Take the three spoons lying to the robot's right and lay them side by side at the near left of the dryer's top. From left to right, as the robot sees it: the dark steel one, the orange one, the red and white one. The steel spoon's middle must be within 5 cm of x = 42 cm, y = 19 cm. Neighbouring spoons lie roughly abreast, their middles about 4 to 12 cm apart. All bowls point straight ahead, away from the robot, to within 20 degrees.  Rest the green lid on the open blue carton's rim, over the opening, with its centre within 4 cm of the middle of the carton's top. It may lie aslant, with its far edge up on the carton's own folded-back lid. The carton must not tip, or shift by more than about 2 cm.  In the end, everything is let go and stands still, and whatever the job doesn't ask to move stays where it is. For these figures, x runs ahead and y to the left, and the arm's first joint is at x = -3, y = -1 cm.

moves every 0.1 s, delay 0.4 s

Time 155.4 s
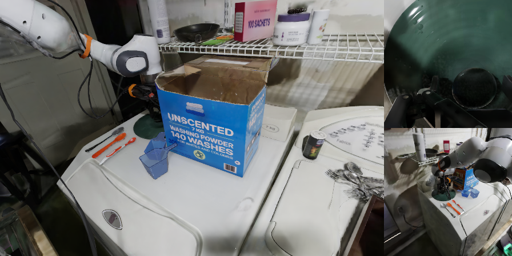C534 R459614437499600500421499562078e381504358

hold
R499500498
R499499498
R499499498
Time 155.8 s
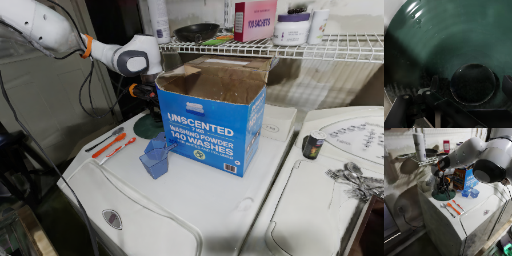C534 R460614438500600501421499561078e382505359

R499499498
R499499498
R499499498
R499499498
R499499498
R500499498
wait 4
R499499500500500499460
R499499500500500499460
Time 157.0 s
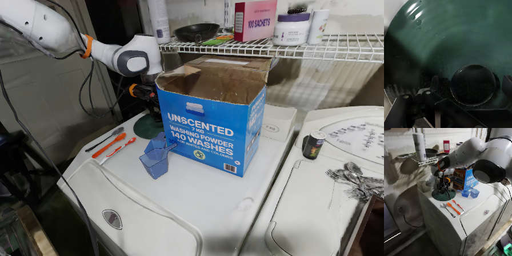C534 R460614438499600500421499561078e382505359

R499499500500500499460
R499499500500500499460
R499499500500500499460
R500500500500500500460
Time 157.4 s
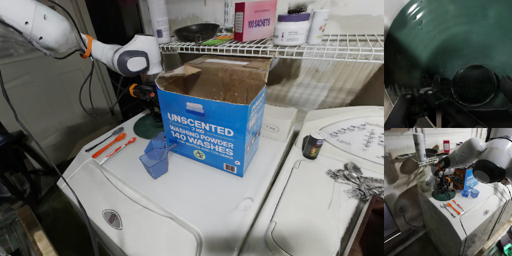C534 R460614438499600500421499561065e382505359

R500500500500500500460
R500500500
R500500500
R500500500
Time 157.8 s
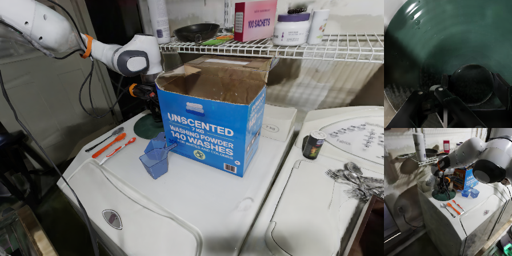C534 R460614438499600500421499561056e381505359

R499493500
R498487501
R495471502
R493454504
R490433504501499499490
R488418504
R485407498504499500490
R483403493505498500490
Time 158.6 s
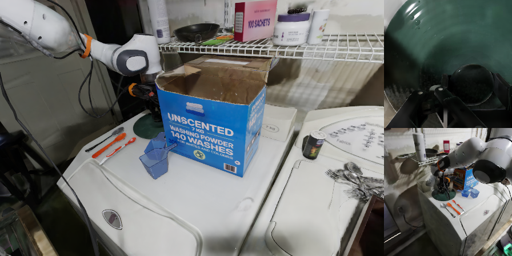C534 R459612438500600499421501561056e380503357

R482402488505498500490e491460454
R480404485505498501490e492463452
R479407484505498501490
R479410484505498500490
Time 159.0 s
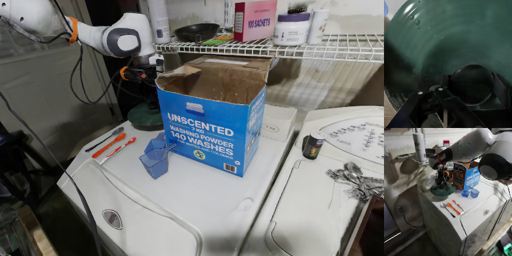C534 R456591439503600500421502561056e377496351

R480410485505497500490
R481409486505497500490
R485407484505497500490e513479456
R490405482505497500490e516482459
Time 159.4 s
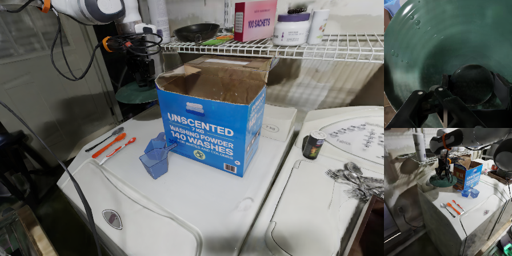C534 R451564435505600504420502560056e375487339

R506411474506497499490
R521417468506497498490
R540436460506497499490e547490451
R552452455506497500490e560494447
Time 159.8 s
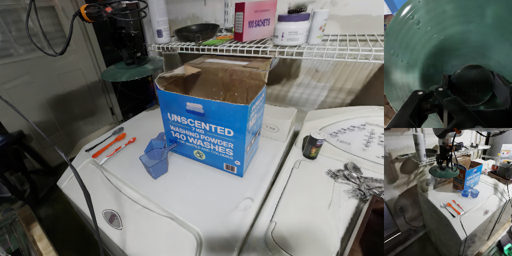C534 R446541431506600507419501558056e377480327

R562469454506497501490
R565479455506497501490
R564488458506496501490e543504465
R564491460505494499490e536506472
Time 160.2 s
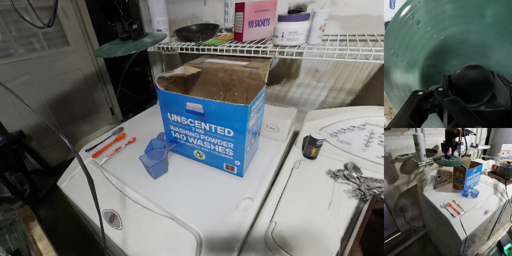C534 R455523420510599509418503557056e386477315

R564493463505493498490
R566493465505493498490
R568492468505493497490
R570490470506494496490
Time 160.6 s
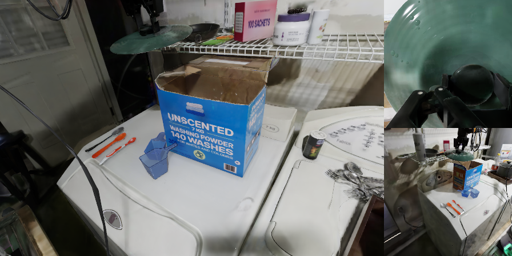C534 R477521404509599512419500559056e398477304

R565498477506494495490
R560507483507494496490
R544521497506494496490
R530531509505494496490e515508496
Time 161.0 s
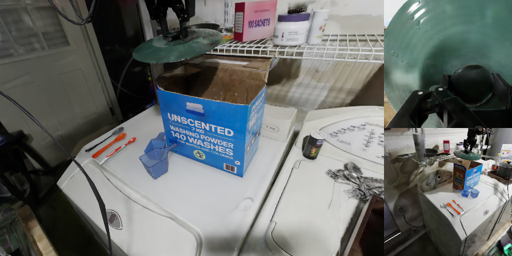C534 R496524389508599513418499558056e407480298

R517535517504494496490e507504500
R509536520503495495490
R505527516502495495490
R505519512502496494490
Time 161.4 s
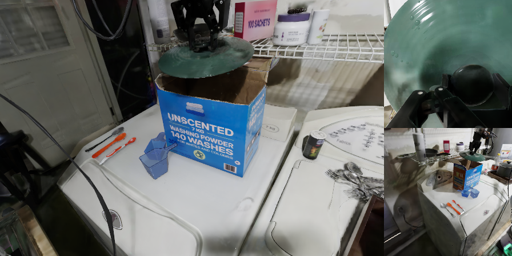C534 R511533382508598516418497557056e415484294

R506510508502496494490
R507504506502497494490
R507498505502497495490
R507498505502497495490
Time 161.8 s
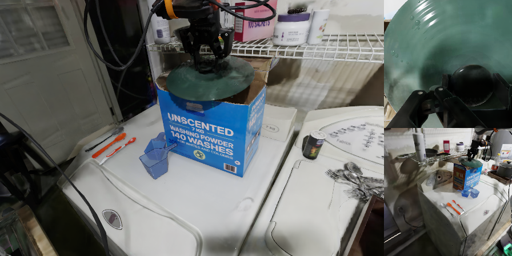C534 R511546385507598517417496555056e418485294

R507498505502497495490
R507499505502497495490
R507499505502497495490
R507499505502497495490
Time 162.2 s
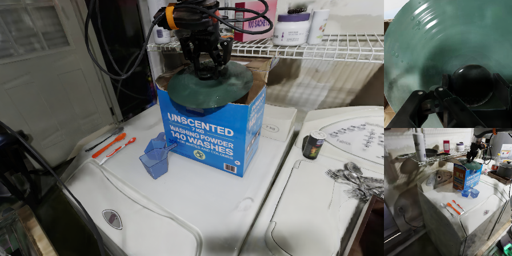C534 R511549386507598517417497555056e418485294

R507499505502497495490
R507499505502497495490
R506499504501497495490
R506499503501497495490
R505499503501497496490
R505499503501497496490
R505499503501498496528
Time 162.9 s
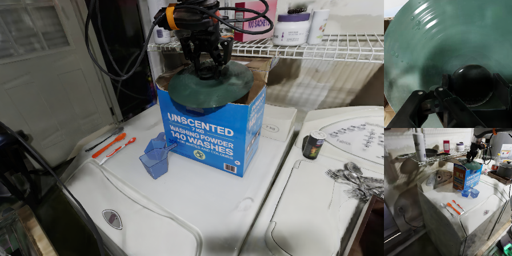C534 R512549386508598518417497555056e418485293

R504500502501498496528
R504500502501498497528
R500501499499498498521
R499500497499499499512
R498500497
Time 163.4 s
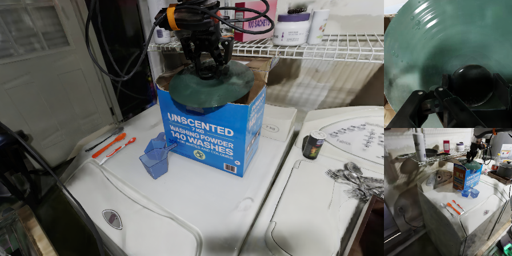C534 R513548387510598519416498554063e418485293

R498499497
R498499498
R498499500
R498499501
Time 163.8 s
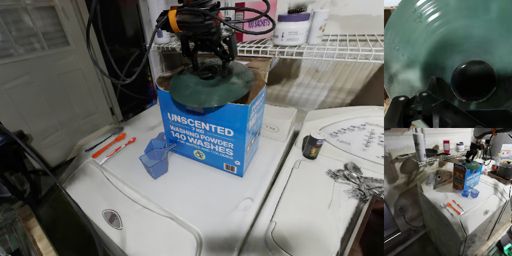C534 R514549387511597520415499553083e418485293

R498500501
hold
hold
hold
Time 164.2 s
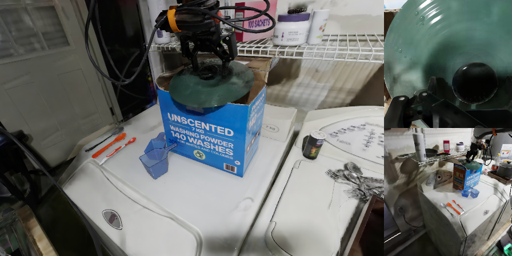C534 R513549387512598519415500553083e417484293

hold
R499496501
R499492500
R498481497
R497471495
R495455491
R492443487
R492442486
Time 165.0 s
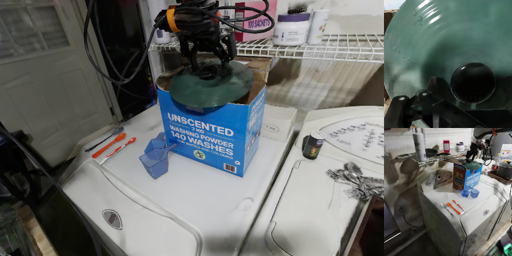C534 R513548387512597519415500553083e416484293

R492446486
R493460488
R495471490
R496483491498499503500
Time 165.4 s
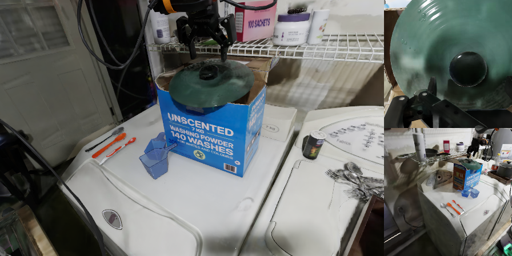C534 R512535385513597520416500553083e413483294

R497490492499499503500e501500503
R498494494e501501503
R499495495
R500495494
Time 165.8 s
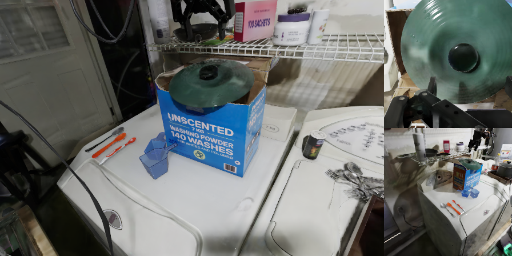C534 R511526384514597520416501553083e411481295

R499495495
R499496496
R500497497
R500499498
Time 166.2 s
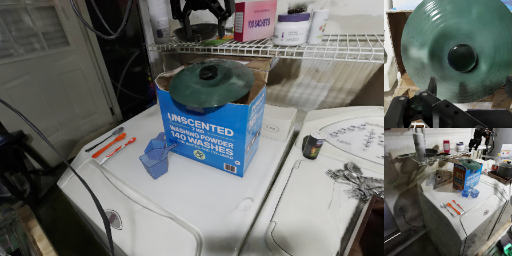C534 R510525383512597520415500553083e411481296

hold
hold
hold
hold
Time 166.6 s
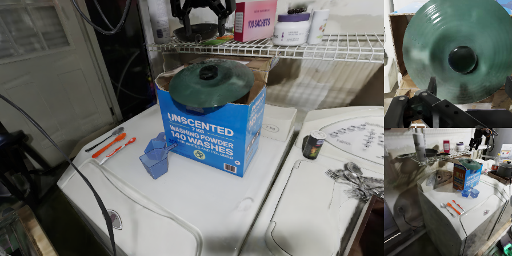C534 R510524382511597519415499553083e411481296

hold
hold
hold
hold
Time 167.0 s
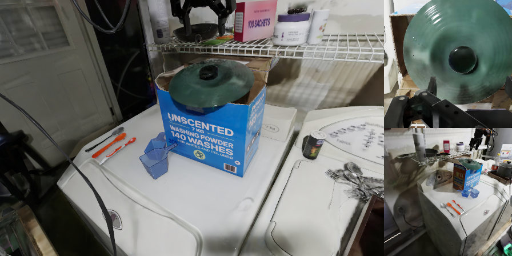C534 R510524382511598519415499553083e411481296

hold
hold
hold
hold
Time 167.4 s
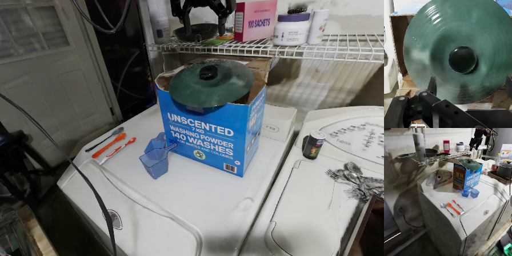C534 R510524382511598519415499553083e411481296

hold
hold
hold
hold
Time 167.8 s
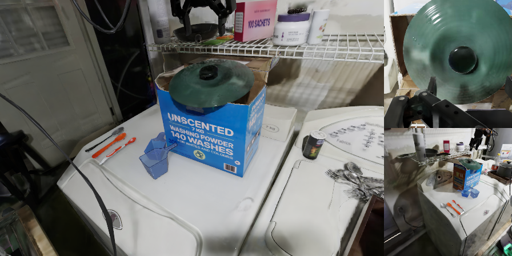C534 R510524382511598519415499553083e411481296

done
